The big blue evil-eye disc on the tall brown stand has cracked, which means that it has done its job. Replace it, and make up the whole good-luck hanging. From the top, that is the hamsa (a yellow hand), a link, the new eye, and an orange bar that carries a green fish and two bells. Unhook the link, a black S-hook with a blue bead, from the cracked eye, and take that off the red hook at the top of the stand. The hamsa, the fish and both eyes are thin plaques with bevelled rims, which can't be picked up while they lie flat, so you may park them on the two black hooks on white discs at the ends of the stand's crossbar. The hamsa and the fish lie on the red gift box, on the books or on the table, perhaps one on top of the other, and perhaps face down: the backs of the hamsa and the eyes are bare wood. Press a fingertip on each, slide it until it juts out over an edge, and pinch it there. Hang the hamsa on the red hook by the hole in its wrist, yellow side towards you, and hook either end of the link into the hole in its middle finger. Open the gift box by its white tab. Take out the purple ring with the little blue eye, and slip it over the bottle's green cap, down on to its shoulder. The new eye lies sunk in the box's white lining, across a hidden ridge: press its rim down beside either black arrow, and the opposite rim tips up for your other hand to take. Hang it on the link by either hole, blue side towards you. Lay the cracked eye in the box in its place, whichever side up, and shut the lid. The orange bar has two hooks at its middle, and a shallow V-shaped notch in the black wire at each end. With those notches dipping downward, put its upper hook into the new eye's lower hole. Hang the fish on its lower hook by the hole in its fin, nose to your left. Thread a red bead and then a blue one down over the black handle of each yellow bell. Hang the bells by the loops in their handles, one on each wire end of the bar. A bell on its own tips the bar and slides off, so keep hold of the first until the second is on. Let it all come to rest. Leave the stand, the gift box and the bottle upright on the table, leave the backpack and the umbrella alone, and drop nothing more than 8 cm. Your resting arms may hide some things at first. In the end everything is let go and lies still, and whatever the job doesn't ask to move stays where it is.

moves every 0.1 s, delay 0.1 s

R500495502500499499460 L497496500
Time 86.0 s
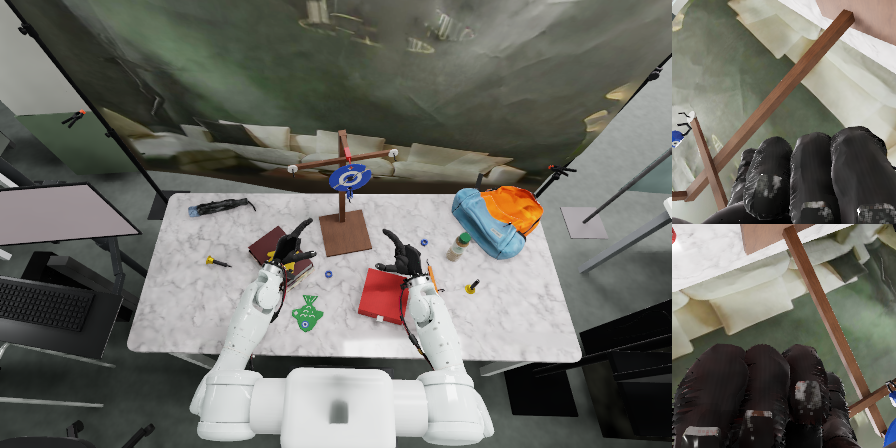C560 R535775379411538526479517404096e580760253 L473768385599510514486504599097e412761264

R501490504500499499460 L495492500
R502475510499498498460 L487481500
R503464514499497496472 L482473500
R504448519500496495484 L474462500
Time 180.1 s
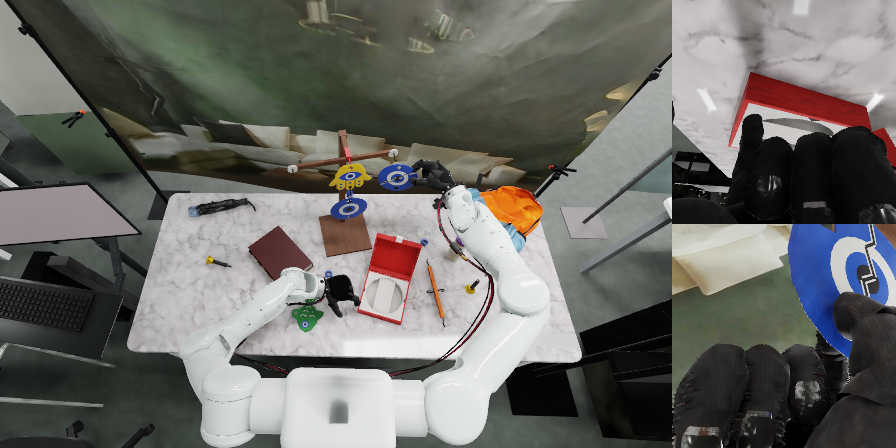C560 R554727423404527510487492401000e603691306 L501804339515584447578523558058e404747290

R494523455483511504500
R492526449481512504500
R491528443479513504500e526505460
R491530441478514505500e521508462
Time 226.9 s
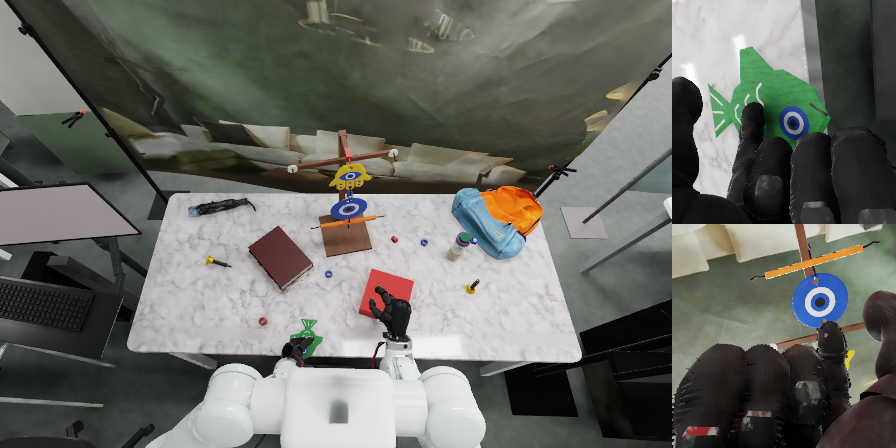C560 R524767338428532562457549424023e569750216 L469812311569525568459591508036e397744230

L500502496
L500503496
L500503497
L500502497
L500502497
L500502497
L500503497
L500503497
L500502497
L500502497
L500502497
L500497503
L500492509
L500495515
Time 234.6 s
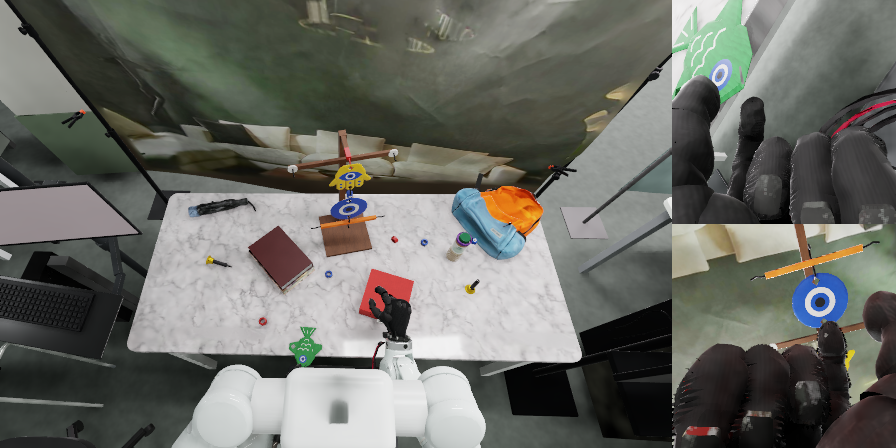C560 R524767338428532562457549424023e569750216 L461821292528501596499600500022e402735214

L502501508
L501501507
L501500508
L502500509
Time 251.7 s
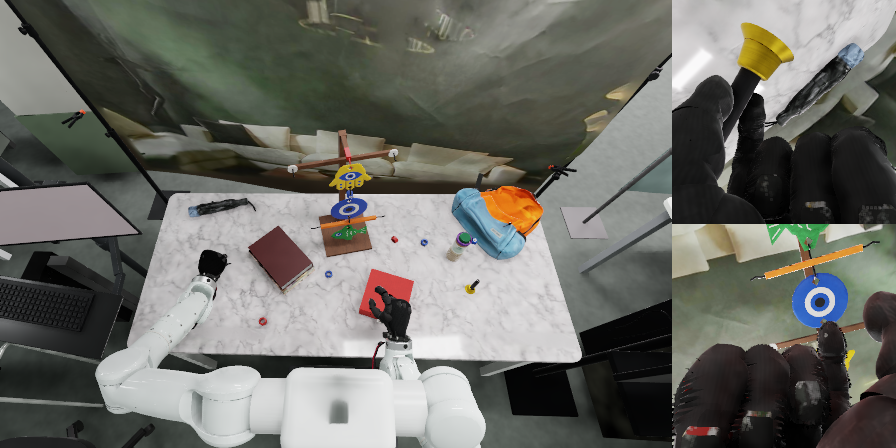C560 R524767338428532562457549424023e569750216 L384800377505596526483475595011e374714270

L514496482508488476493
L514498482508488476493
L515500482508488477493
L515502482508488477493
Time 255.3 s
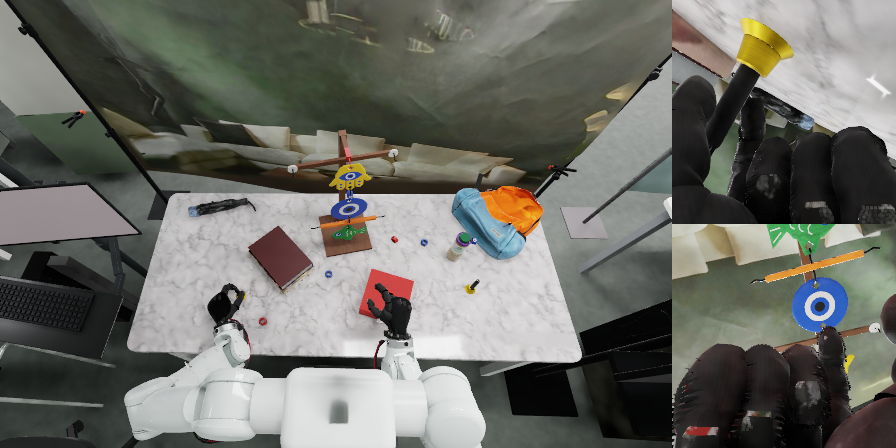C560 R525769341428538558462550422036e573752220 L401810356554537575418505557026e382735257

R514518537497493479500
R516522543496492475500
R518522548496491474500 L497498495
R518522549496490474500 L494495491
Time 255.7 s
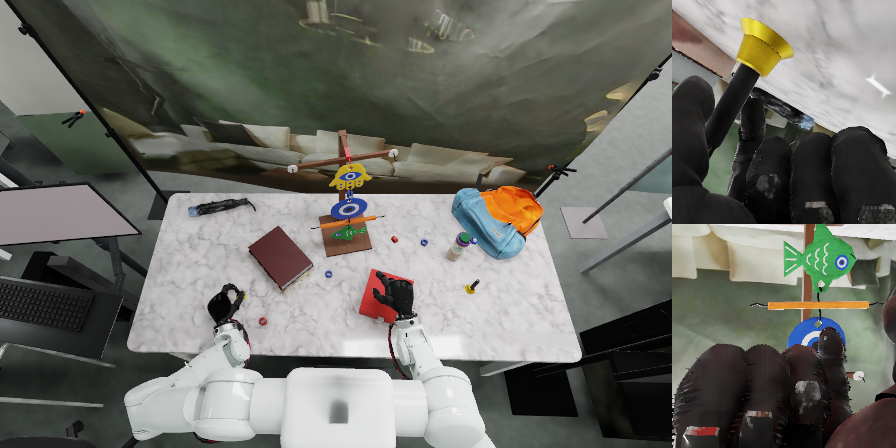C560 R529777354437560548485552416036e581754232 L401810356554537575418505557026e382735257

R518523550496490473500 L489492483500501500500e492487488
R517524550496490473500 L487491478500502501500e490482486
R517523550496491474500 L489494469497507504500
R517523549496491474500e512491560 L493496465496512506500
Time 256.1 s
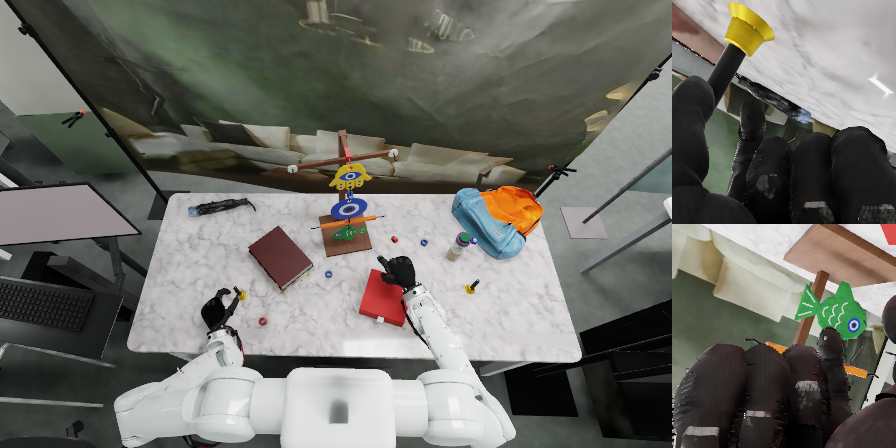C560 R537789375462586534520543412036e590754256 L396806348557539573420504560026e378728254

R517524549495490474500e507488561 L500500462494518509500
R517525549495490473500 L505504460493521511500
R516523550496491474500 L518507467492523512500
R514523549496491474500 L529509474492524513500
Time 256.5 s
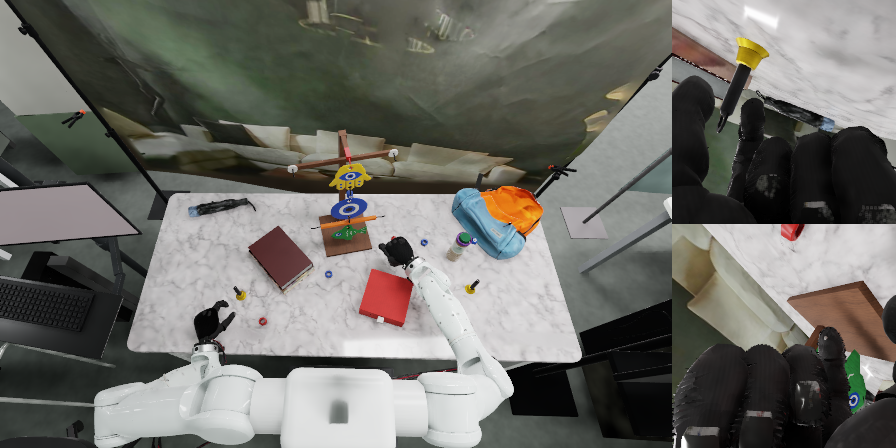C560 R545800394493597523545524414036e591750278 L399807334568553551441499581026e374717254

R512520542496492478500 L536509485493523512500
R511516537496493482500 L537509492494521511500
R508513527497495486500 L533506497496516508500
R506509521498497490500 L527504499497513506500
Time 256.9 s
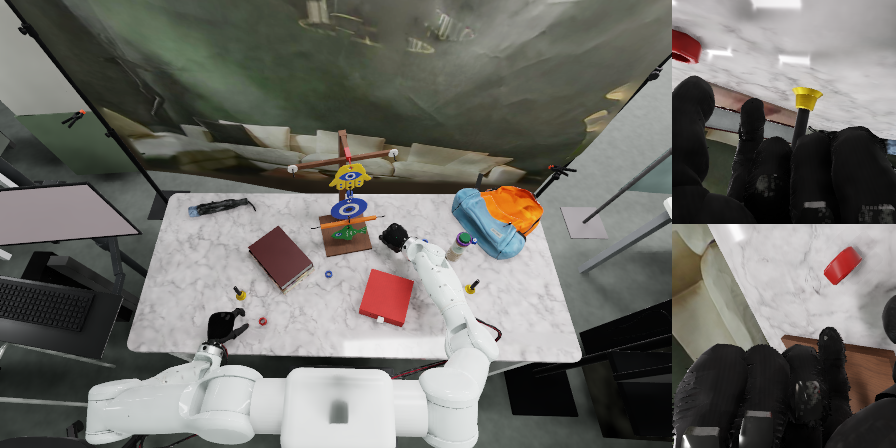C560 R549807408517597519558505419036e584745296 L414811329570567525467499595026e372714256

R503506512498498494500 L517503499498509504500
R501504507499499496500 L510501500499505502500
R500501503 L504501500
R498501501
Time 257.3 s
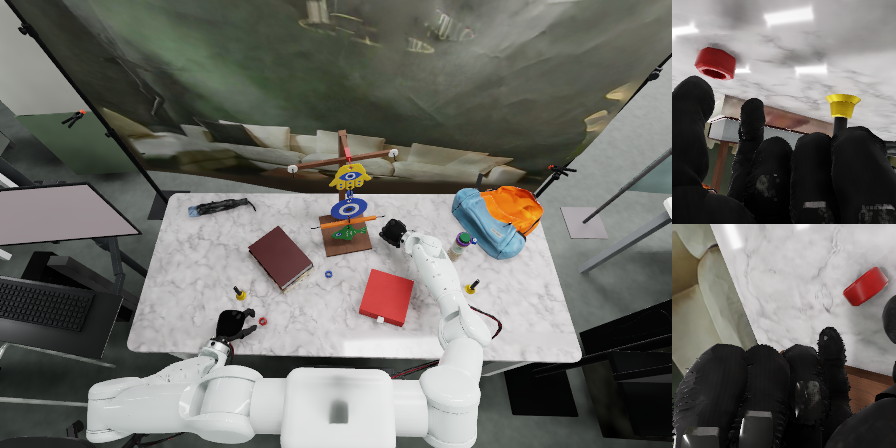C560 R551809411523596517559500420036e581742302 L418811328569570517476500597026e372714256

hold
hold
hold
hold
hold
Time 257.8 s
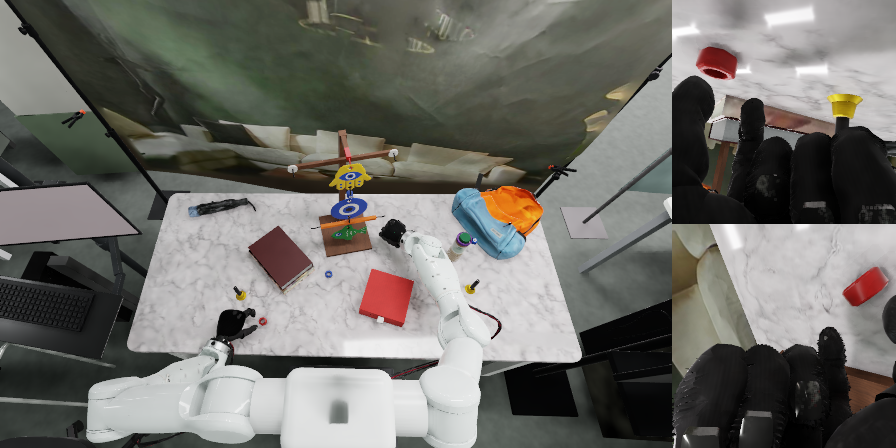C560 R550809411523596517560500420036e580742302 L419811328569571517476500597026e372714256

hold
hold
R501507502500497500500 L505506501499500501511
R503513503500495500500 L509510502499500501511
R505514503499497500500 L510509503500500499506
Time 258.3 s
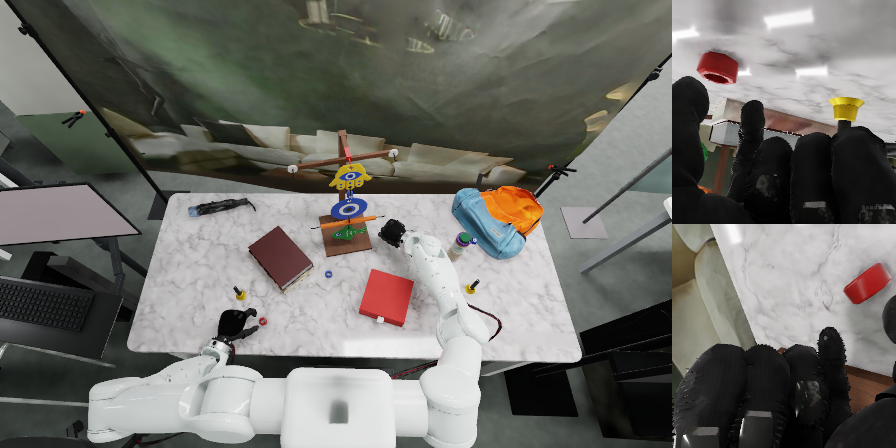C560 R550812412522596519563501422036e579741304 L421813329568571516476501597035e373715256

R505512502 L507508503
R503510502500499499500 L506508502
R503509501 L506507502
R502505501 L503504501
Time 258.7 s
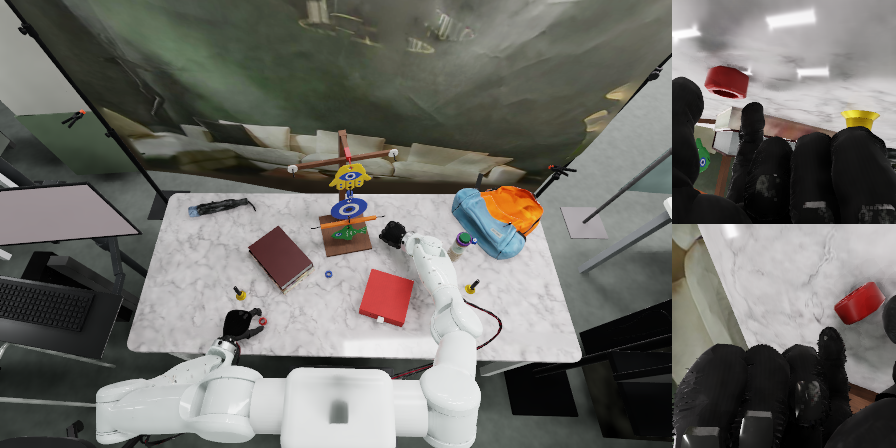C560 R551816413522596519564500424036e575740308 L423816329569571516476501597036e374719256

R502505501 L503503501
R502506502 L504505501
R502507501 L505506502
R503506501 L504505502
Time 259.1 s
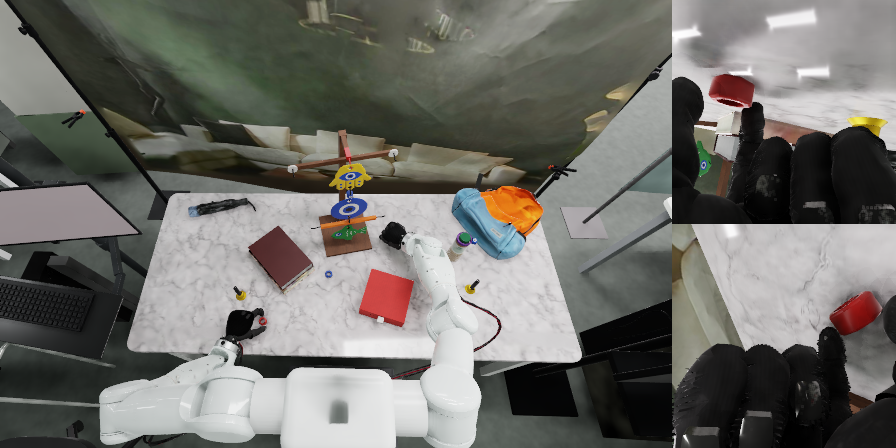C560 R552818413522596519564500423036e572739309 L425818330569571516476501597036e375721255

R502503500 L502502501
hold
hold
hold
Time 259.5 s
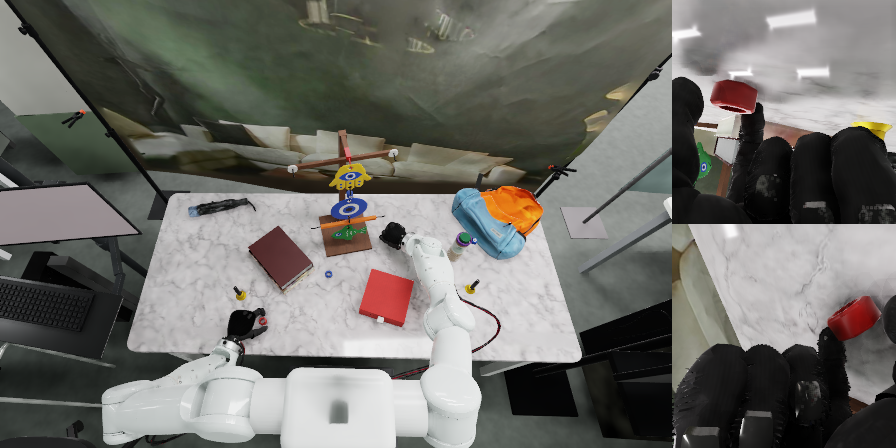C560 R552818414522596519564500424036e571739310 L425819330569571516476500597036e375723255

hold
hold
R501501500499500500495 L500500500500500500495
R500501500499500501495 L500500500500500500495
R499500501500500500489 L500500500500500500489
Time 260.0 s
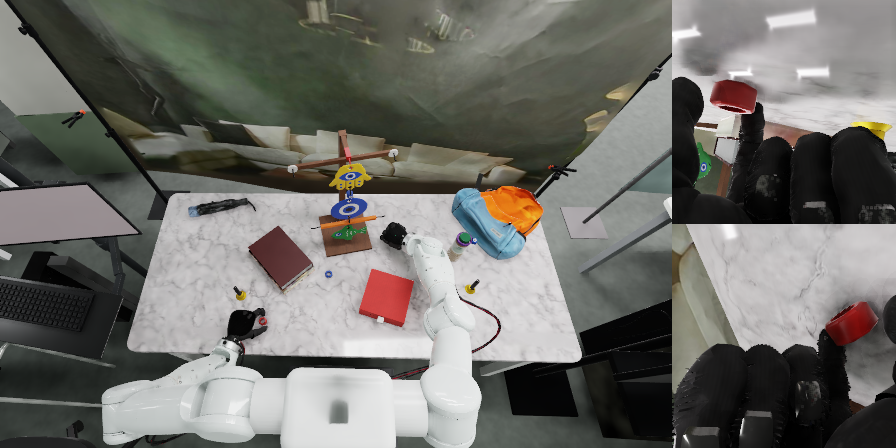C560 R553819413522596518564500423035e571739311 L425819330569571516476500597035e375723255

R498500500500500500489 L500500500500500500489
R498499500500499500489 L500500500500500500489
R499500500500500500489 L500500500500500500489
R500501500500500500495 L500500500500500500495
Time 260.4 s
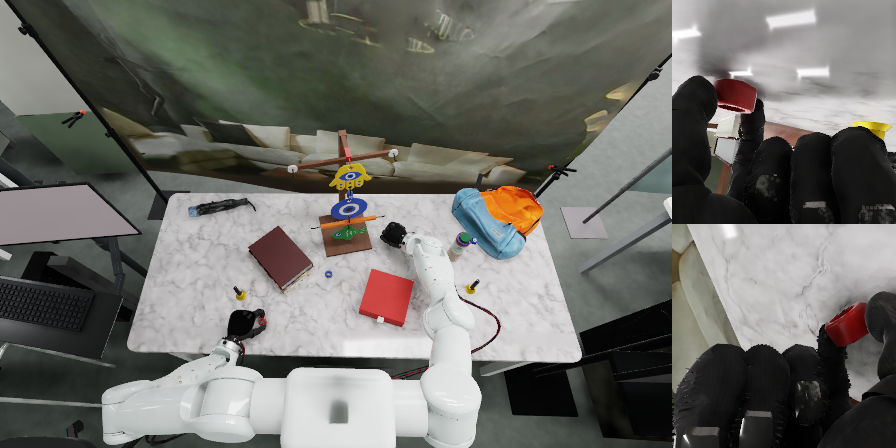C560 R552819414522596518564500423025e571738311 L425819330569571516476500597025e375723255

R499500500500500500495 L500500500500500500495
R499500500500500500495 L500500500500500500495
R498499500501500500505 L500500500500500500505
hold
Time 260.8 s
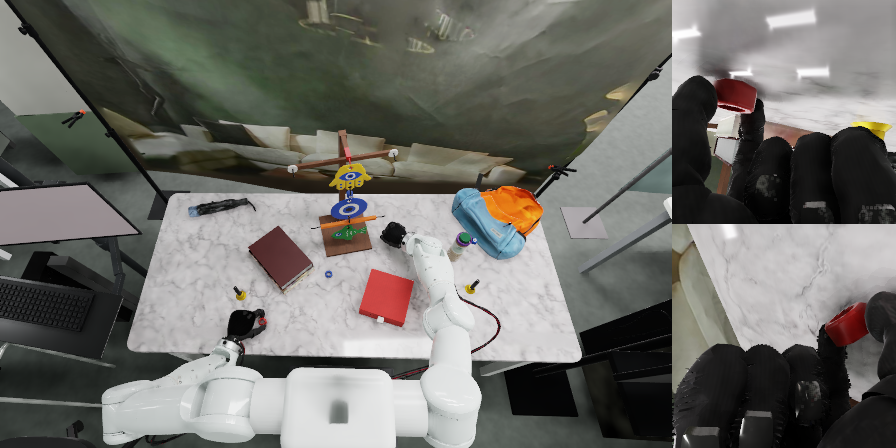C560 R552818414522596519564500423025e571739311 L425819330569571516476500597025e375723255

hold
hold
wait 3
R501496500 L500494500
R500492500 L500488500
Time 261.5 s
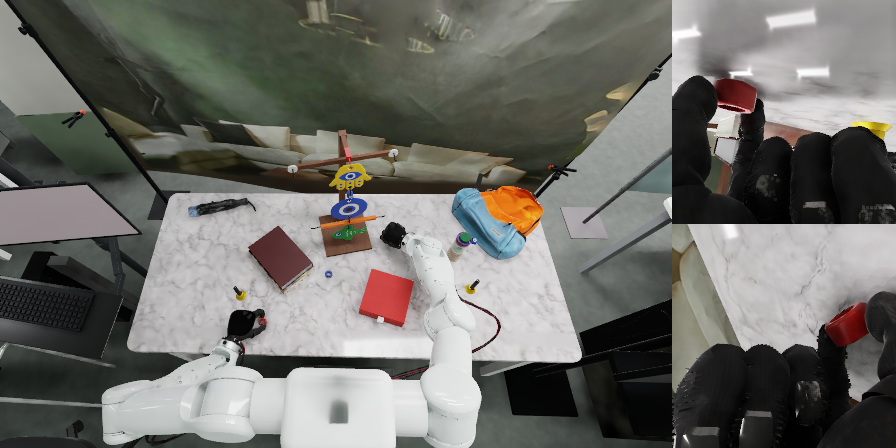C560 R552818413522596519564500423025e572739310 L426818330569571516476500597025e375721256

R500487500 L497477503
R499483499500500501500 L495469506
R504481494500502505500 L486460515
R507481490500504508500 L480455521
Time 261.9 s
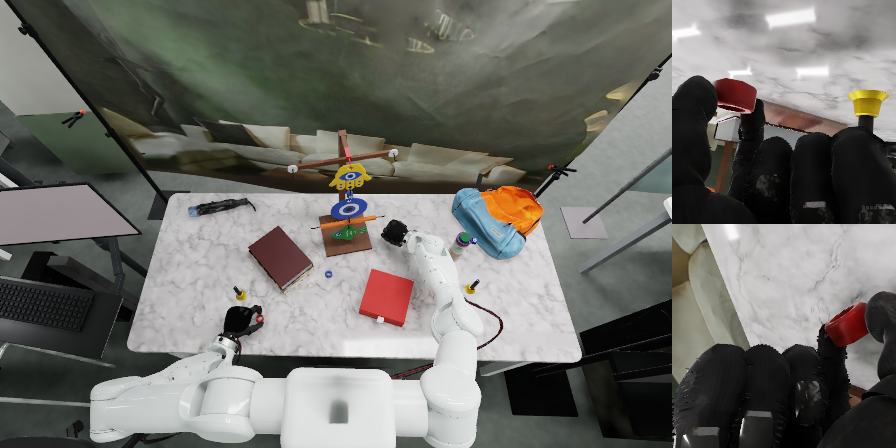C560 R553812413520596519563502422025e579741304 L423807332569570516476501597025e372711258

R517482479500509514500 L472453529
R522480471501513520500 L469453533
R529480464501515522500 L467467535
R529479463501516523500 L467481535
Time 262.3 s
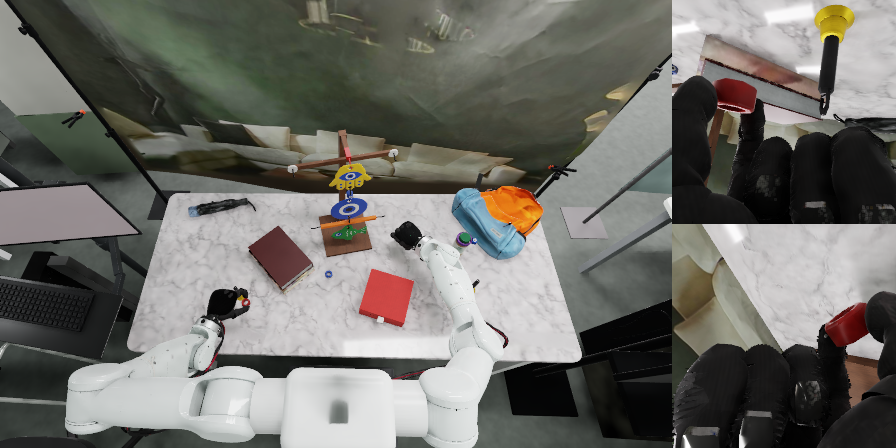C560 R561803403498598518546517413025e590744289 L412791344569570516477501597025e370698261

R529478463501516524500 L470494530
R530479462501516524500 L474498527
R530480462501516523500 L483500519
R530480462501516523500 L488499513
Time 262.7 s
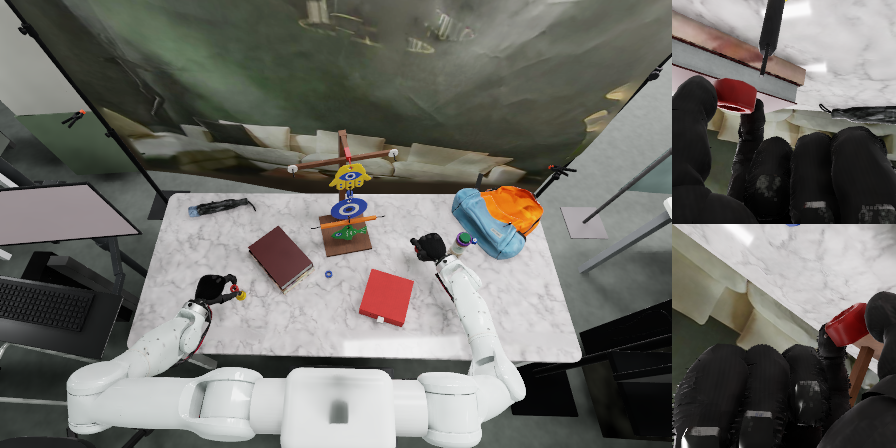C560 R573794389468592524515530406025e599746268 L402790354569571516476501597025e370699261

R531482464500516523500 L495499507
R532483465500517523500e508491455 L498499503
R535487469501517523500e504493460
R537492471501516523500
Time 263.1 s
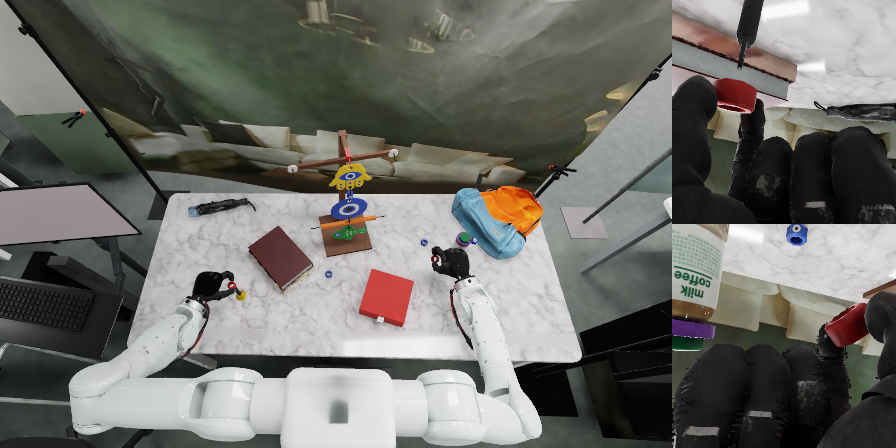C560 R586786376446576536482531407025e601745250 L401790355569571516476501597025e370701261

R541499476500516523500
R543502479500517524500
R547507483501517524500
R548510485501517523500
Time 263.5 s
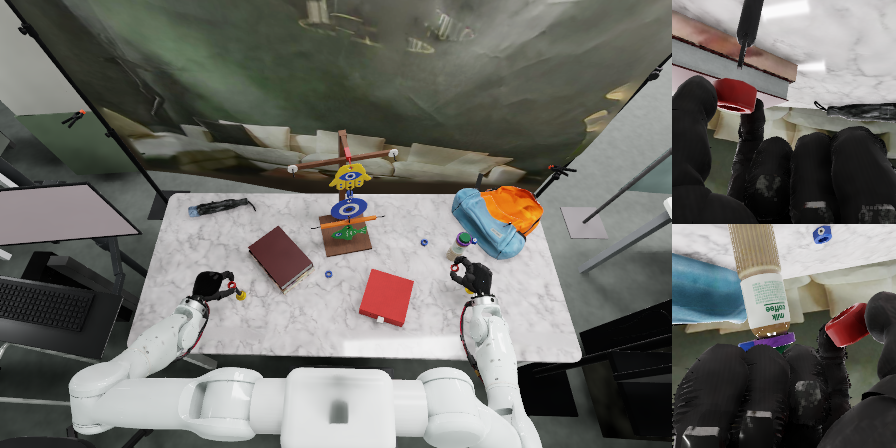C560 R602785367433554551452521415025e598746241 L401790355569571516476501597025e370701261

R545511489500516521500
R539510490500514519500
R531508492501511515500
R525506495501508512500
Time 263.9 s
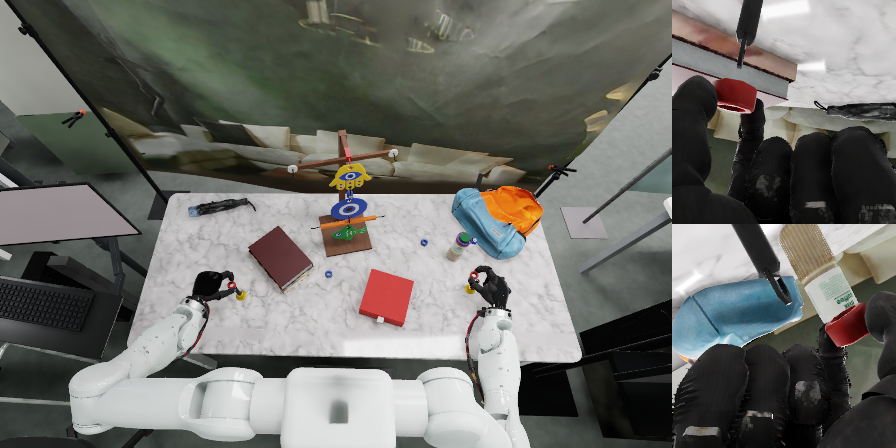C560 R617789363433537564433507426025e594749240 L401790355569571516476501597025e370701261

R516503497501505508500
R510502498500504504500
R504501500
hold
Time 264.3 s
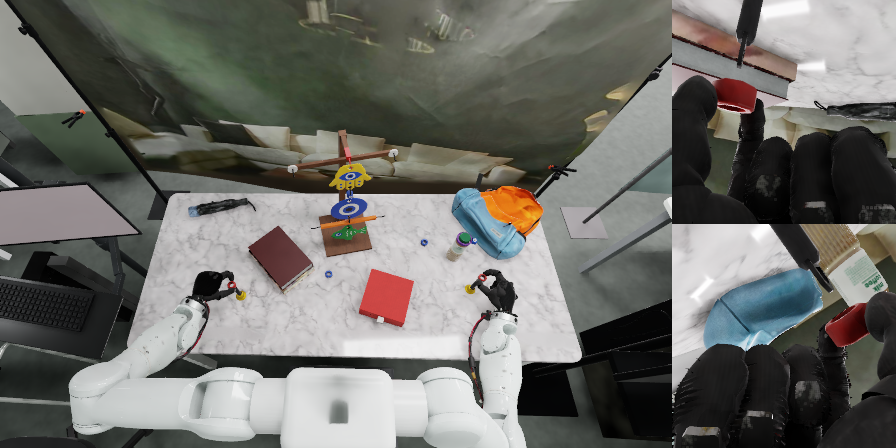C560 R623790362434530569428500431025e593750240 L401790355569571516476501597025e370701261

hold
hold
R498504501498500500500 L501505500501500499500
R496507501495500500500 L503509501502500498500
R496509500496500499500 L503513500
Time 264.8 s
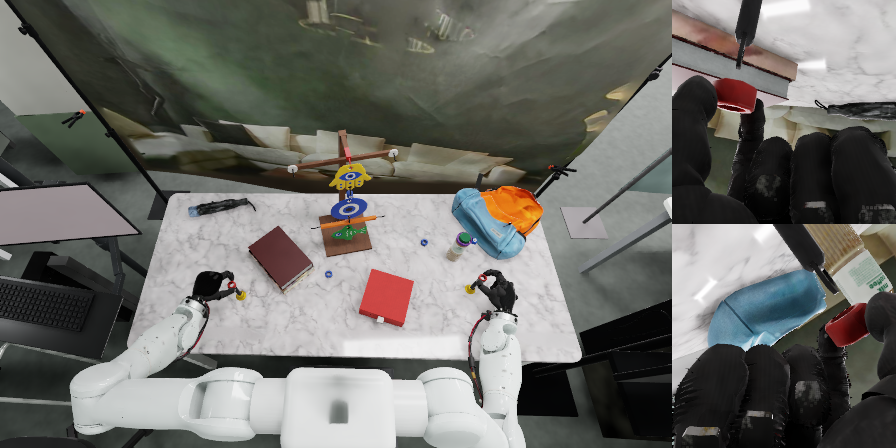C560 R623791362435532568427498431025e593750240 L401792355570570517477499597025e371703261

R497509500 L501513500
R499512499 L499512500
R499511500 L500512500
R498512500 L500515500
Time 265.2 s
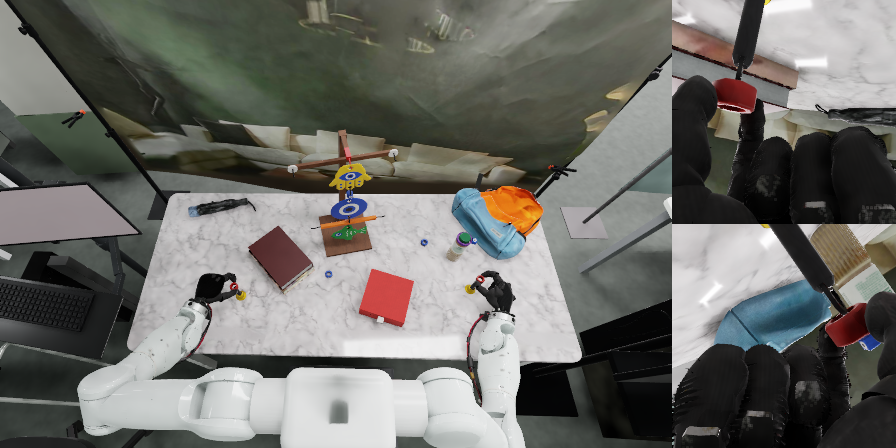C560 R623795362435534568427498431025e592751241 L401796355570569518477499597025e371709261

R499511501 L500518499
R499512500 L500519499
R499512500 L500517499
R498512500 L500514499
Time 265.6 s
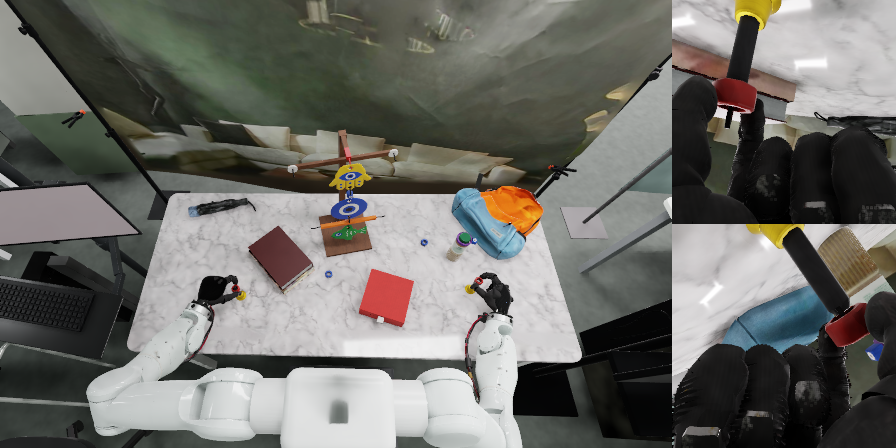C560 R623800362435534568427498431025e592752243 L401802356570569518477499597025e373715260

R498508500 L500510499
R499507500 L500505499
R499507500 L500502499
R499508500
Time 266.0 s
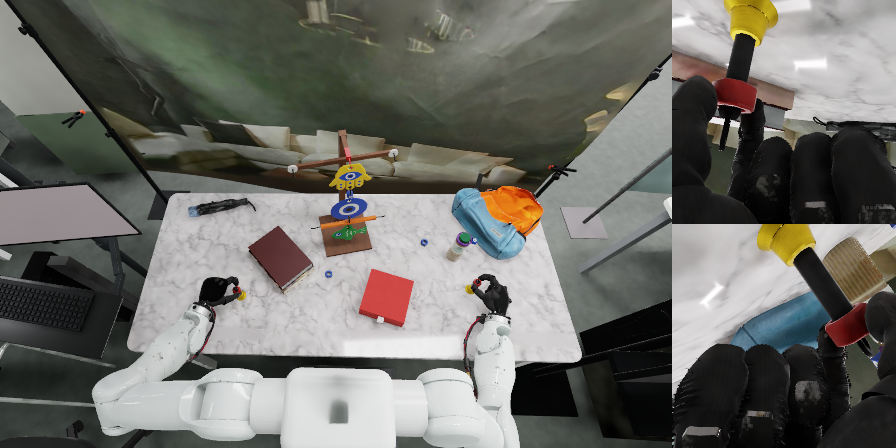C560 R623803362435534568427498431025e591753245 L401805356570569518476499597025e374717260

R499508501
R499508501
R498505500
R498502500
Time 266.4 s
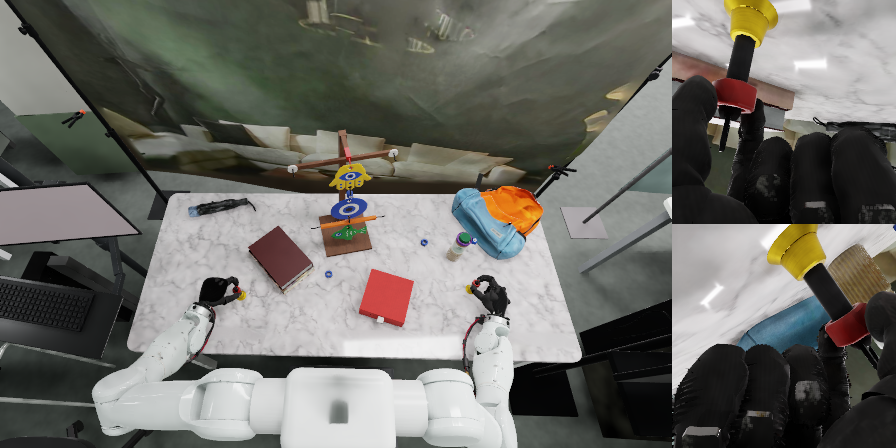C560 R623805362435534568427498431025e590753247 L401805355570569518476499597025e374717260

hold
hold
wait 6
R500500500500500500518 L500500500500500500518
R500500500500500500518 L500500500500500500518
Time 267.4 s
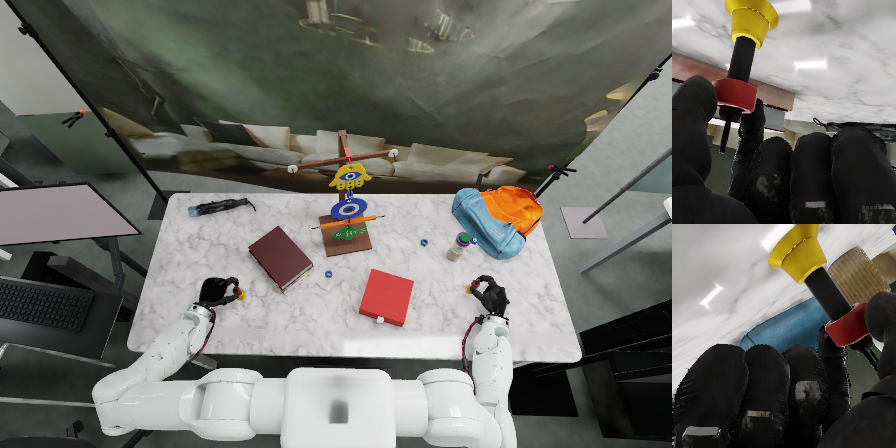C560 R622805362435534568428498431027e590754247 L401805355570569518476499597026e374717260

R500500500500500500509 L500500500500500500510
hold
hold
hold
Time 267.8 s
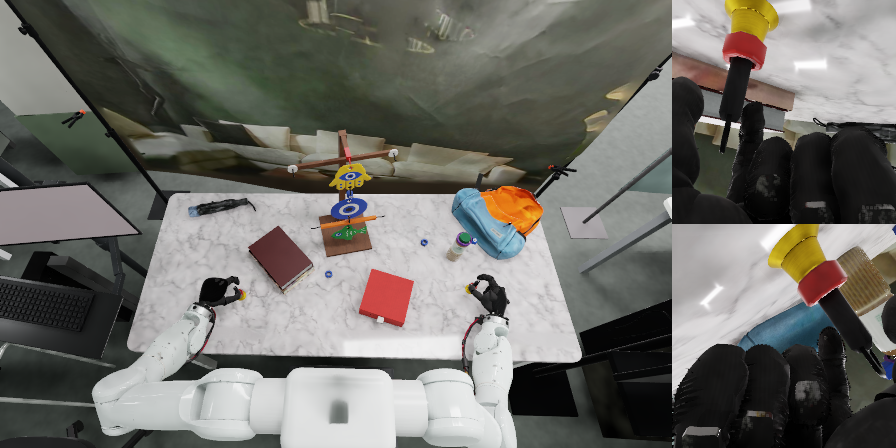C560 R622805362435534568428498431036e590753247 L401805355570569518476499597035e373717260

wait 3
R504498496 L496496499
R508497492 L492492498
R515492486 L486485496
R519488483 L483480495
R517481483 L483471496
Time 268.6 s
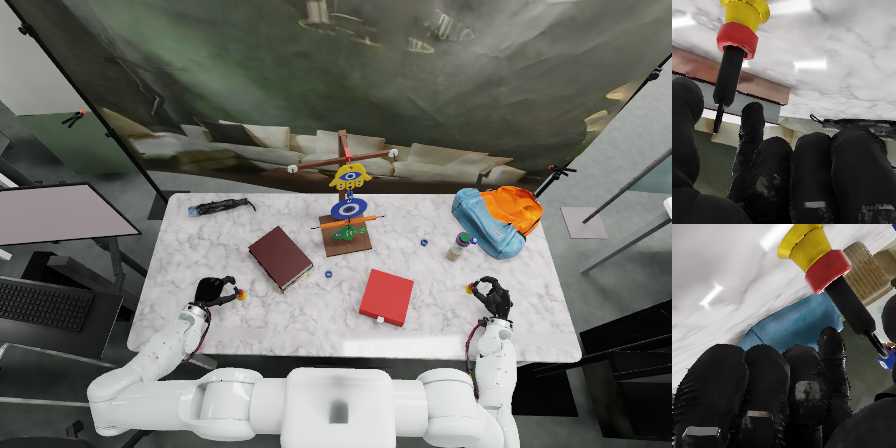C560 R626803358434533568428498431036e592752243 L397800354570569518476499597035e372711260

R513476485500501499500 L486465497
R503467485505505494500 L493466498500500502500
R494461485509508490500 L498471498500500503500
R482454482512511487500 L506480499499501503500
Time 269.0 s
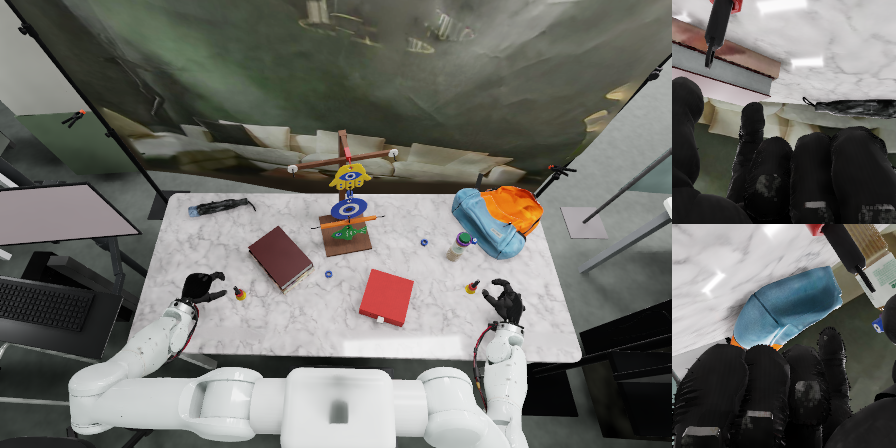C560 R628790352442534574423508436036e591748233 L393787354569570519475498597035e370698262

R478449481513513484500 L510487501499501503500
R478452482511509485500 L524491505499501503500
R481458485509506488500 L535493509499500504500
R486468491506504490500 L551497514499501505500
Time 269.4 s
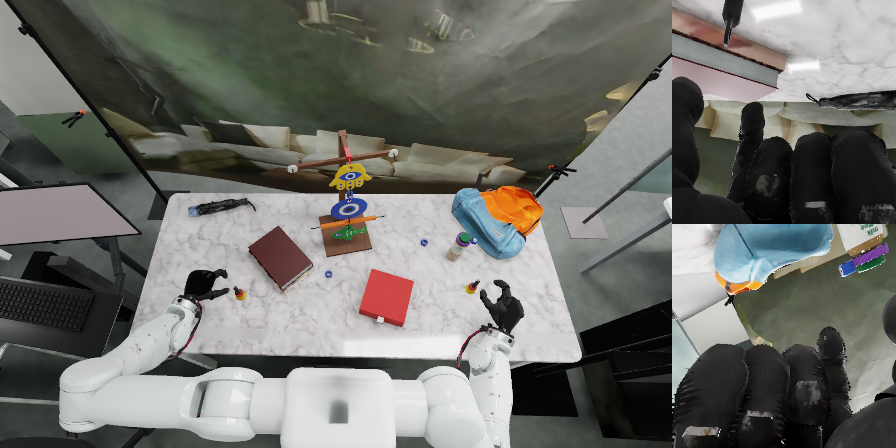C560 R620772346460532586420533450036e584748222 L400784355564575517475499597035e370694262

R486477495503503492500 L560501517499501506500
R487486502502502493500 L567502518499501505500
R486492507501501493500 L568502519499500505500
R482502519500500494500 L569501520500500505500
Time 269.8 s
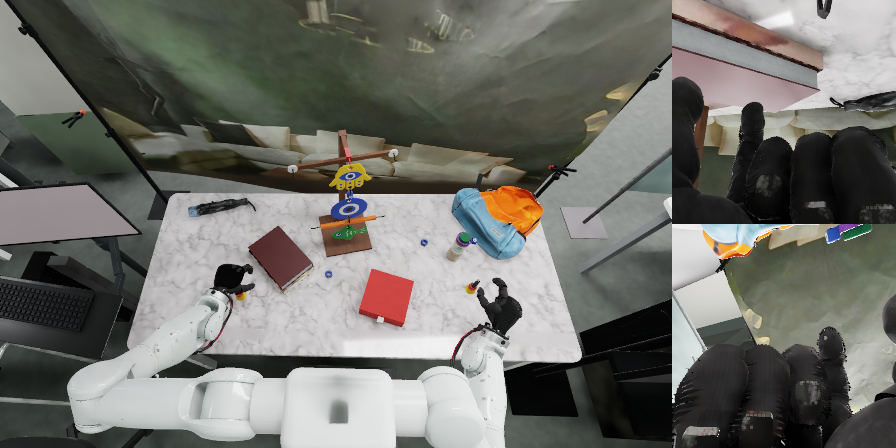C560 R614766346466533588423544454036e581748221 L423788360555582513476500597035e372706263

R478507529499500494500 L569501521500500504500
R473517541497499494500 L569501520499500504500
R471523548495499494500 L568503519499500504500
R469526552493498494500 L569503519499501504500
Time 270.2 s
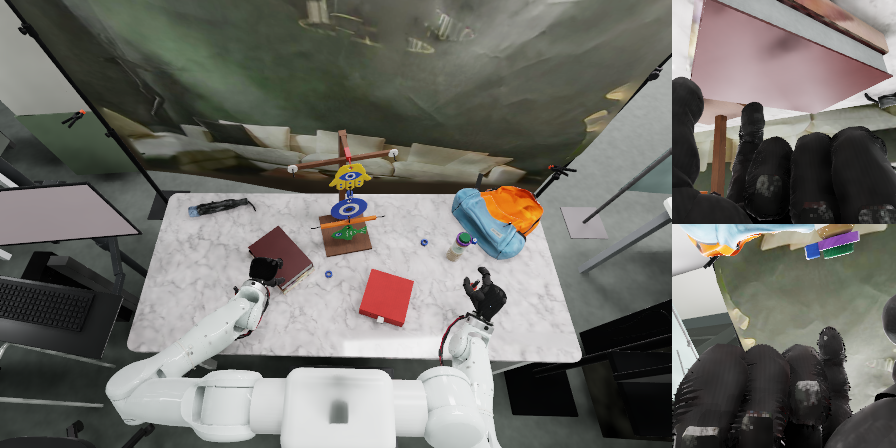C560 R605772361469540586427549452036e581754231 L449790367547587512475500597035e380729269

R468525552491498494500 L568505519499501505500
R469525552489498495500 L562510518499500506500
R469525553487498496500 L556515515499500505500e545533533
R469525553485498497500 L541523511498501505500e539526521
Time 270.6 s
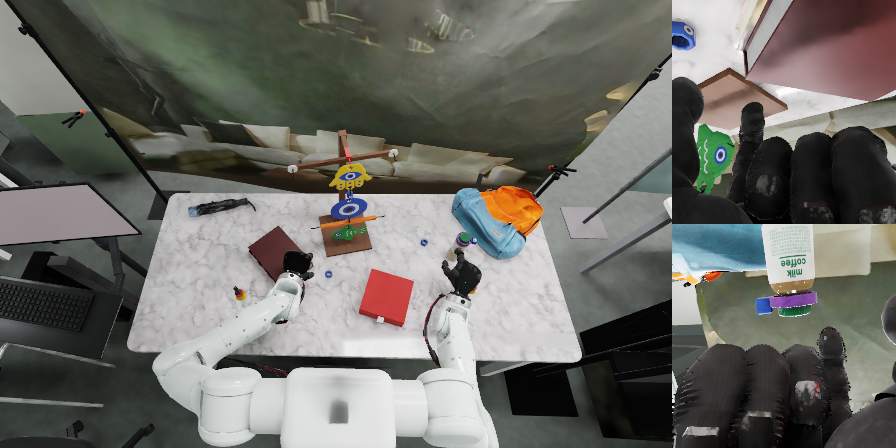C560 R593783381471556578432545442036e580759249 L473794374539591511475499597035e395744281

R468524553485499497500 L528528507498500504500
R470523550483500498500 L515531504498500504500
R473523547482500498500 L510531502499500503500
R485523537482501498500 L505523502499500503500
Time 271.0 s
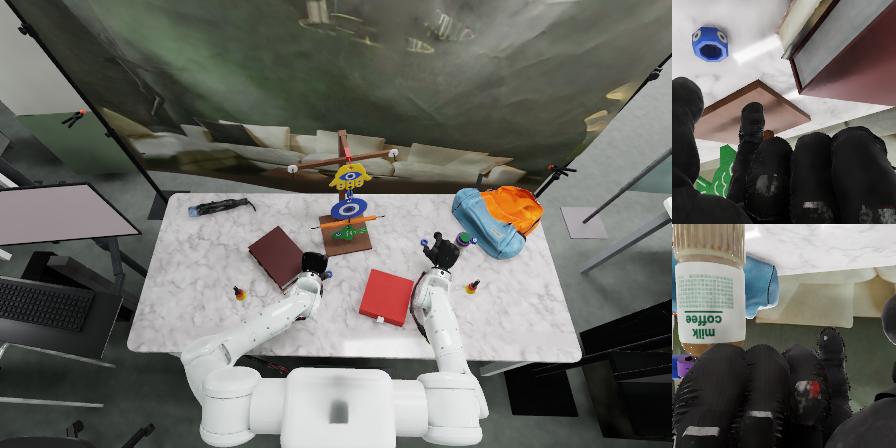C560 R581794401472574561434531432036e578760268 L481806376534593509476500597035e406751285

R493524529480502499500 L503515500
R505526517479504499500 L501506500e506506496
R512524510480505499500 Le504505495
R515521504483504499500
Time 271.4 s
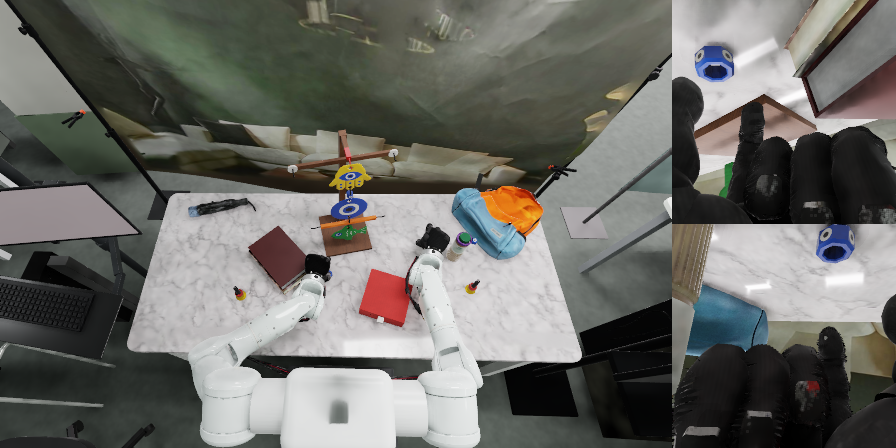C560 R581805408475589538431511429036e577756282 L482809376533594508476500597036e409753285

R516517502486504499500
R513511501491503499500
R508507501494502500500
R504503500497501500500
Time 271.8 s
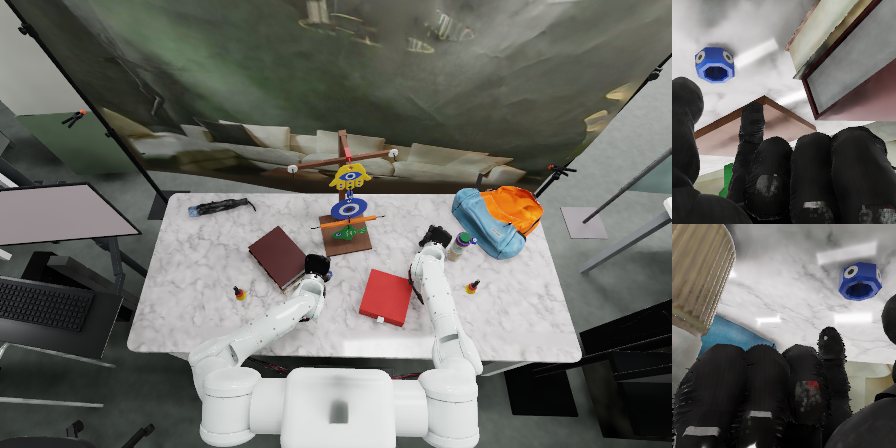C560 R585810409476594525428501430036e577754289 L482810376533594508476500597036e409753285

R502501500
hold
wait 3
R500508501 L503508501
R499514503 L505514502
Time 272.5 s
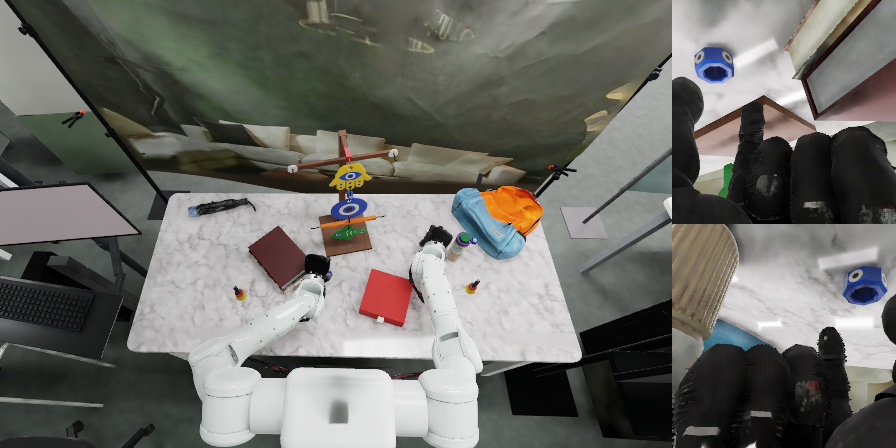C560 R586811409477594525428501431036e577753290 L482810376533594508476500597036e410754285

R498514502 L505514500
R498511502 L504512500
R499509502 L504511500
R498508502 L504510499
